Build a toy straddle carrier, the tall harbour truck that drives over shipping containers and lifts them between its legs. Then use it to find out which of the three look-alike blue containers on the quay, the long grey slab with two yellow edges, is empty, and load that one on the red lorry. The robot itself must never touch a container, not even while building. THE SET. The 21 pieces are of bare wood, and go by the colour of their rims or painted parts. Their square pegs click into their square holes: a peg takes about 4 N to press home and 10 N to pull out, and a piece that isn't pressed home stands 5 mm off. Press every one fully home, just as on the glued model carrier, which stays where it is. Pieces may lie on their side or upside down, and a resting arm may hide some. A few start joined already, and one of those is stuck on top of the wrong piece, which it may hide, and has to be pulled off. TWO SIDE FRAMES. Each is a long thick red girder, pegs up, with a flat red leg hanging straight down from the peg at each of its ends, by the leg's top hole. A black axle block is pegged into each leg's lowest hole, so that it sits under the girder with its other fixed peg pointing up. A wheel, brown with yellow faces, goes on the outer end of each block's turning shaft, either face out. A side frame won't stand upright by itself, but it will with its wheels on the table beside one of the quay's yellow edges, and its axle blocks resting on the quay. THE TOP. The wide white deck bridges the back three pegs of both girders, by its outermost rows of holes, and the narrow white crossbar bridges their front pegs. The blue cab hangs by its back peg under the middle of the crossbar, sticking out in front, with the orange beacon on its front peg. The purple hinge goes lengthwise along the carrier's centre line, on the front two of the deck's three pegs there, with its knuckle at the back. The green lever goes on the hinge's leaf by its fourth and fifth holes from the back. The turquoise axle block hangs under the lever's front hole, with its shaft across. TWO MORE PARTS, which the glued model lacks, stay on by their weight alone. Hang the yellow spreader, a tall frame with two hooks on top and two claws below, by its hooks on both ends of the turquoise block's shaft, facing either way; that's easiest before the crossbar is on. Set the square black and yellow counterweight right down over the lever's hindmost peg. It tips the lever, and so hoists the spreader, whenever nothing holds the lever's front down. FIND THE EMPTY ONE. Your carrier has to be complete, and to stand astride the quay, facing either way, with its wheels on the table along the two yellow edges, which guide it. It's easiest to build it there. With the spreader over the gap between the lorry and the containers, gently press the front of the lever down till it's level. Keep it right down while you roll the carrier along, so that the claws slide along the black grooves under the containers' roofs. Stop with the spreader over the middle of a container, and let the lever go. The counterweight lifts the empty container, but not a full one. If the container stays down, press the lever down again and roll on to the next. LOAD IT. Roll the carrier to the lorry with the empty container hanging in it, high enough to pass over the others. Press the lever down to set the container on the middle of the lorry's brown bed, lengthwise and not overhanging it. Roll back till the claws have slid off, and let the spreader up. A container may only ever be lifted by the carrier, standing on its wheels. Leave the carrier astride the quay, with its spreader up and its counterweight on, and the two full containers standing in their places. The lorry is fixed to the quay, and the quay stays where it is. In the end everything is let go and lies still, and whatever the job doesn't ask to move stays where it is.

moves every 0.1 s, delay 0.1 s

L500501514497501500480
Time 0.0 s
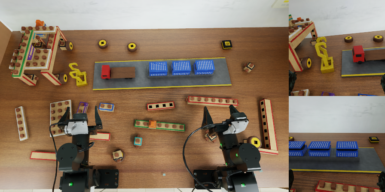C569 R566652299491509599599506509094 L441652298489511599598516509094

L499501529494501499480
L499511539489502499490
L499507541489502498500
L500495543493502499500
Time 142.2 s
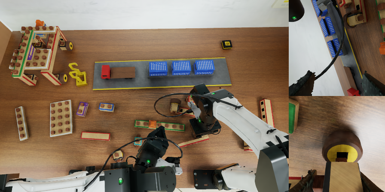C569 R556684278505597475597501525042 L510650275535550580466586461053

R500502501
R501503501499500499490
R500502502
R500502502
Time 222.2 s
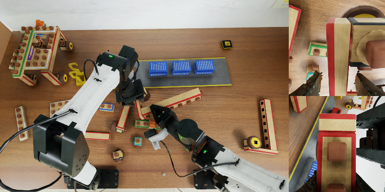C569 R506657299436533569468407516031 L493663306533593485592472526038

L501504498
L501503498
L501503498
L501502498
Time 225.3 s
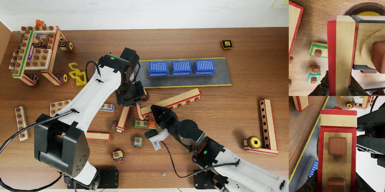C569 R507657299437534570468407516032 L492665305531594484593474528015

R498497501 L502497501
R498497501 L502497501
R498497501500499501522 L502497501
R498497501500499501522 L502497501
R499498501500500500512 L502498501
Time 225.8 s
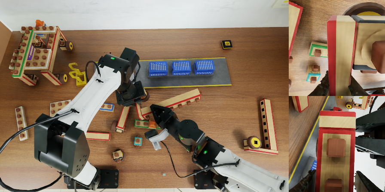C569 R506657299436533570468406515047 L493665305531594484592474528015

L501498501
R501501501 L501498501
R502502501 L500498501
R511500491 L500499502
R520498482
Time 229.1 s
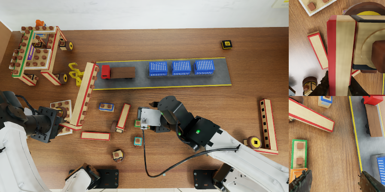C569 R503661297447572545514456588053 L426653284520595526526470592015

R495506504483512504500 L499502498
R496507503483512504500
R495507503483513504500
R495507504483513504500
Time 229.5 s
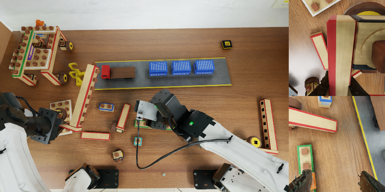C569 R501662298450578539525470592053 L426654283519595525526471592015

R497505503488510503500
R500504501493507502500
R501502499496504501500
R501502499497502501500
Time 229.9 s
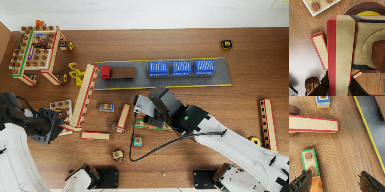C569 R500663299452580535534480592053 L426654283519595525526471592015

R501502500497501500500
R501502499
R501502500
R501502500
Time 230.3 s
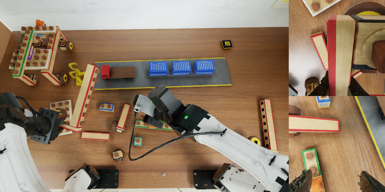C569 R500663299452581534535482592053 L426654283519595525526471592015

R501502500
hold
R499502501496504500500
R497503503492507501500
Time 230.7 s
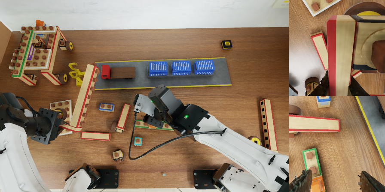C569 R500663299452581533535483592053 L426654283519595525526471592015

R494504505489510502500
R493503505487511502500
R493503505487512502500
R492502505487513502500
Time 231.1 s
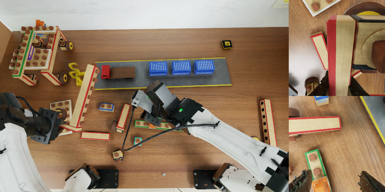C569 R499665300455585528544494590053 L426654283519595525526471592015

R492502504487513502500
R492503504487513502500
R493503505488513502500
R493503505488513501500
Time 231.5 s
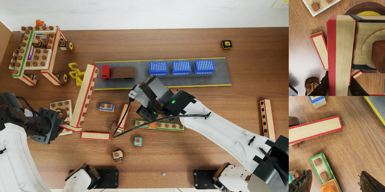C569 R496666302458589520557508582053 L426654283519595525526471592015

R493503504488513501500
R493503504488513501500
R493504504488514501500
R493504505488514500500
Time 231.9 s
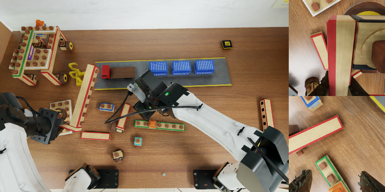C569 R494667303461591515566516574053 L426654283519595525526471592015

R493504504488514500500
R493504505488514500500
R493504504488514499500
R493504504488514499500
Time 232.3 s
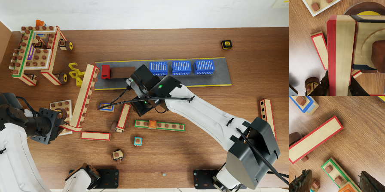C569 R492668304464593508576524561053 L426654283519595525526471592015

R493505504488514499500
R493504505489514499500
R493505505489514498500
R493505504489514498500
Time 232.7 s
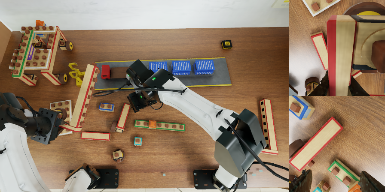C569 R490669306467594501584529546053 L426654283519595525526471592015

R493505504489514498500
R493505504489514498500
R493505505489514497500
R493506504489514497500
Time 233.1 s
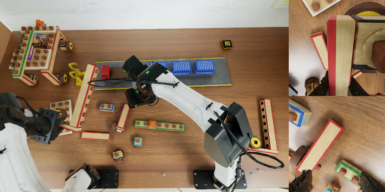C569 R488670307470595494590531530053 L426654283519595525526471592015

R493507504489514497500
R494507504489515497500
R494507504489515496500
R494507504489515496500
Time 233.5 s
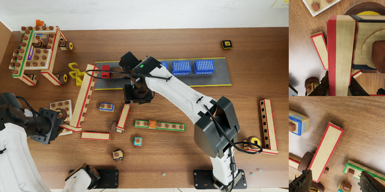C569 R486672309472595487595530513053 L426654283519595525526471592015

R493507504490514495500
R493508504490514495500
R492509504490514495500
R493510503490514495500
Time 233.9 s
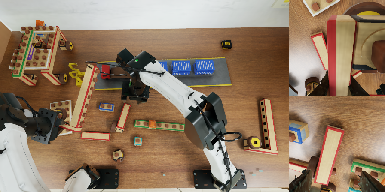C569 R484673310474595481597525496053 L426654283519595525526471592015

R492513501490514495500
R490516500490514494500
R492519495492510495500
R494521491495506497500
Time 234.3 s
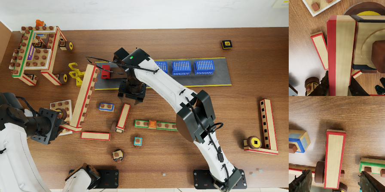C569 R481676311476594475596519480053 L426654283519595525526471592015

R495517491498502498500
R497515493
R497510494
R497510493
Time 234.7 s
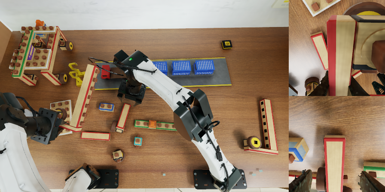C569 R481679311476593474595517474053 L426654283519595525526471592015

R497509493
R497509493
R498510493
R498510493
R499509493
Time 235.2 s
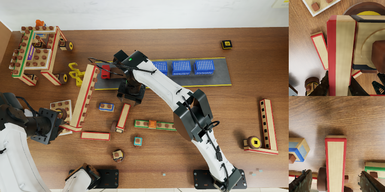C569 R480680311476593474595517474053 L426654283519595525526471592015

R501507495
R501505498
R501503500
hold
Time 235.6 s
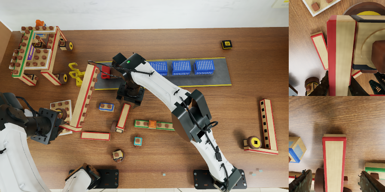C569 R480681309477593472596516475053 L426654283519595525526471592015

hold
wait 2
R499503499500500501500
R497505498501501501500
R496505496
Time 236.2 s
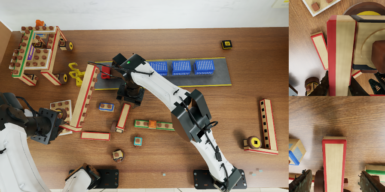C569 R479684309477593473596516475053 L426654283519595525526471592015

R495502495501501502500
R494502496
R495503496
R494501497
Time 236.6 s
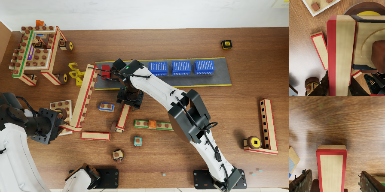C569 R478689308477593473596516475053 L426654283519595525526471592015

R493502496
R494502496
R494502497
R496498499
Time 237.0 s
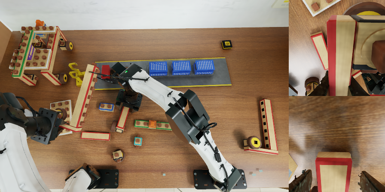C569 R477692307477594474595517476053 L426654283519595525526471592015

R497497500
R498496500
R498496500
R498496500
R498496500
R498496500
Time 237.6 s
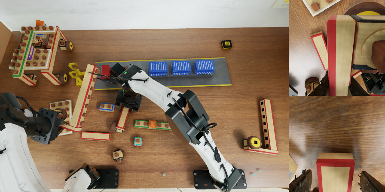C569 R476692307476594474595517475053 L426654283519595525526471592015

R498496500
R498496500
R498496500
R498496500
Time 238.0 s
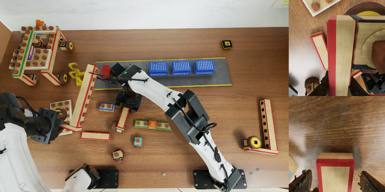C569 R476692306476593474595517474053 L426654283519595525526471592015

R498497500
R499497501
R499497501
R499497501
R499497501
R499497501501500501460
R499497501501500501460
R500497501501500501468
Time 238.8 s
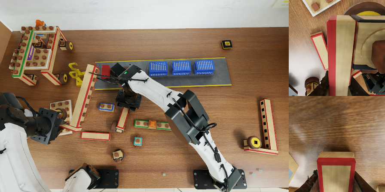C569 R476692306476593473595517474031 L426654283519595525526471592015

R500498501501500501470
R500498501501500501470
R501498501501500501470
R501498500
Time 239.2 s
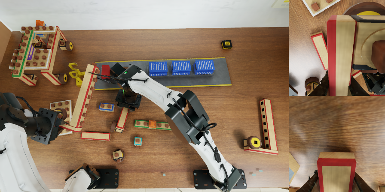C569 R476692307475593474595518474031 L426654283519595525526471592015

R501498500
R501498500
R501498500
hold
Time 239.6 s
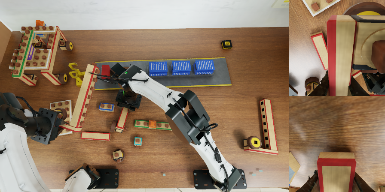C569 R476692306475593474595518474031 L426654283519595525526471592015

hold
hold
hold
hold
hold
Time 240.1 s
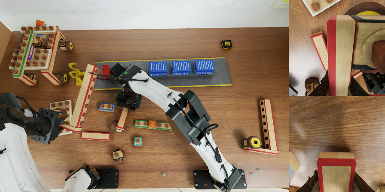C569 R476692306475593474595519474031 L426654283519595525526471592015

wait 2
R499479501502498501490
R498458502504497503490
R500453499509490505490
R501455497515482508490
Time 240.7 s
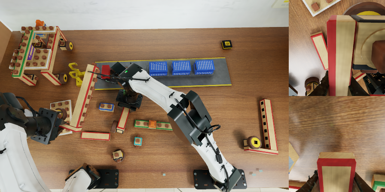C569 R477684306474593475595520476031 L426654283519595525526471592015

R506465491516476505490
R510478486516474502490
R510486487515473501490
R511487488515472500490
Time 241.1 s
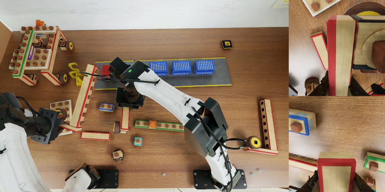C569 R479673303473595484596527498031 L426654283519595525526471592015

R510485489516472501490
R509484490517471501490
R510482488518470500490
R511481488518469500490
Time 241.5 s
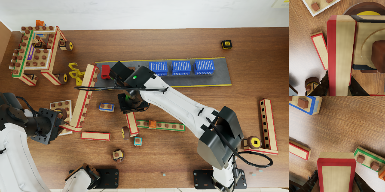C569 R483667298474596492592527527031 L426654283519595525526471592015

R512480487519467499490
R512479487521465498490
R513478486522463497490
R514477485523461496490
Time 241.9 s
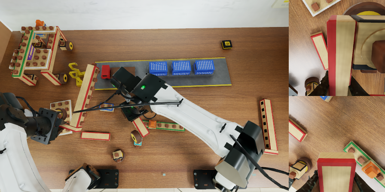C569 R487658293474597502578520559031 L426654283519595525526471592015

R514476486524460495490 L504502502501507501490
R514476486525460494490 L509503504503515502490
R515476486525460493490 L513505505505523503490
R515477486525461492490 L518506506506530504490
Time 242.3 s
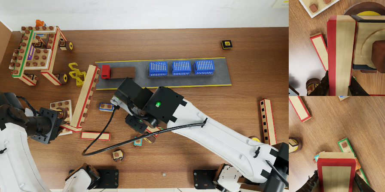C569 R492647287471595514550502587031 L426654283520595525532470590015

R515477487525461491490 L521507507508536505490
R515477487525461489490 L522507508510540505490
R516478486525462487490 L523509508510542505490
R516478486526462487490 L524510509510544504490
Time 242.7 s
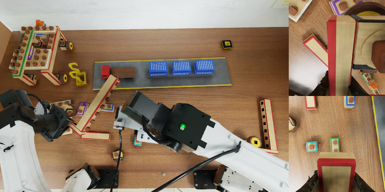C569 R496637281467591526513477596031 L432657285524594524560466572015

R516479487526463486490 L524510508510543504490
R516478487526464486490 L523510508511541504490
R514477489526466486490 L523509507511540503490
R511474490526468488490 L523508506511539503490
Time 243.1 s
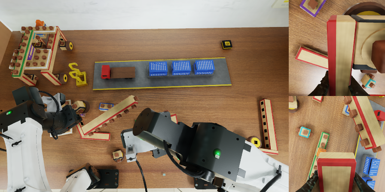C569 R501626274461585535476454585031 L437661288529593524585463538015

R510477492525471488490 L523508506511538503490
R508480493523474488490 L523508506511538503490
R507487495521477487490 L525508507511539501490
R506492496519479487490 L527509507510540500490
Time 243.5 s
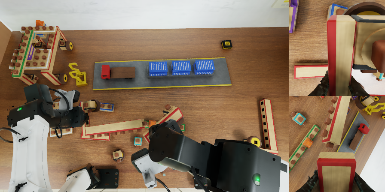C569 R506618269455579542448439559031 L444663291535591522594465496015

R503495499517481488490 L531507511509539498490
R501498501516483489490 L533504514509539496490
R494512507511489490490 L538503516505536491490
R486524513507493490490 L542500520502534487490
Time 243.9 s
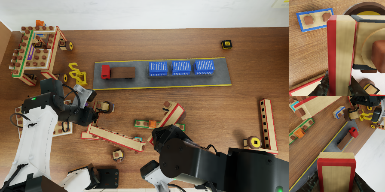C569 R507615268452575545436435542031 L451667293544589513586463464015

R487523512504497491490 L546499521496528483490
R491517509502498492490 L548498519491523481490
R494511507502500494490 L545497518488517482490
R494508507501500495490 L543496518487512483490
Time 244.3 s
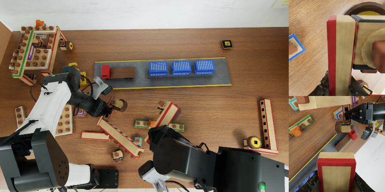C569 R505619269453576546432436536031 L464670299558581490565447446015

R494508507501500496490 L539496517487508485490
R494508507501501496490 L537496515487506486490
R495507505501501497490 L532496513488505488490
R498505504 L529496511489504489490
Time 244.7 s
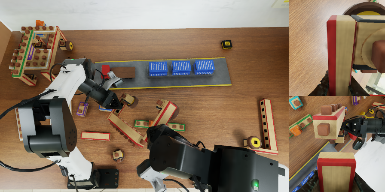C569 R504621270455577546430438535031 L475671304567568469551428453015

R500502503 L520494506494502492490
L513493500498501495490
L508491498500501496490
L507492498500501497490
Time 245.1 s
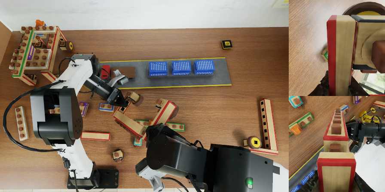C569 R504621271456577547430438535031 L479671305570563465547423457015

L507493498
L506493498
L506493498
L506493498
